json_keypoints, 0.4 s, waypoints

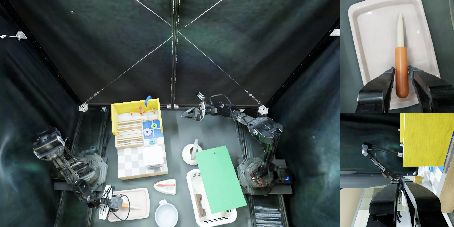R 278 -55 219, -17 99 1, 2 2 -100, 0. L -163 271 54, -8 -52 -85, -100 8 5, 20. Camera -218 11 1244, 44 0 -90, 2 -100 0
{"right": {"points": [298.3, -173.6, 217.3, 278.1, -55.4, 228.7, 278.6, -55.1, 208.7]}, "left": {"points": [-152.8, 334.0, 155.2, -182.4, 272.7, 54.4, -142.7, 269.5, 52.6]}}

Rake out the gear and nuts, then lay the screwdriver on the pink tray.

{"right": {"points": [298.1, -173.7, 217.3, 277.9, -55.5, 228.6, 278.4, -55.2, 208.6]}, "left": {"points": [-147.4, 342.7, 124.2, -163.5, 284.2, 20.3, -143.6, 282.3, 20.2]}}
